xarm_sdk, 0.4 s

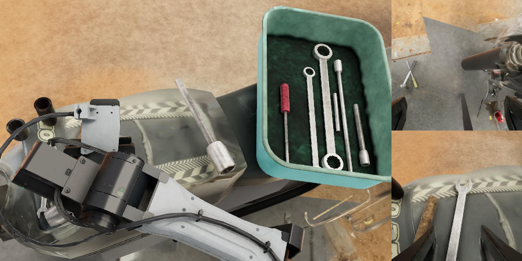R 341 1 177, 76 -11 -64, -15 -99 -1, 46. L 280 358 168, 46 1 -89, -1 -100 -2, 98. Camera 60 -7 752, 42 -24 -88, -26 -96 13
right.set_servo_cartesian([340.9, 1.1, 177.3, -179.5, -50.3, -8.9])
right.set_gripper_position(396)
left.set_servo_cartesian([280.4, 358.0, 168.3, -179.0, -27.3, -1.1])
left.set_gripper_position(850)

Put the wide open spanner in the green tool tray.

right.set_servo_cartesian([345.4, 3.7, 156.6, -182.0, -48.5, -6.6])
right.set_gripper_position(397)
left.set_servo_cartesian([280.5, 357.8, 168.4, -179.1, -27.3, -1.0])
